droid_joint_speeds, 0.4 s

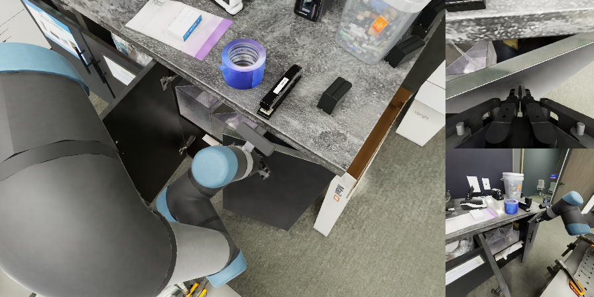R joints -202 -45 118 -196 -80 -14, 651 -80 -72, 56 -5 -82, -9 -100 0, 1. Camera 319 -217 713, 35 26 -90, 60 -80 0

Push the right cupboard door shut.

[0.05, 0.11, -0.09, -0.14, 0.00, 0.04, 1.00]
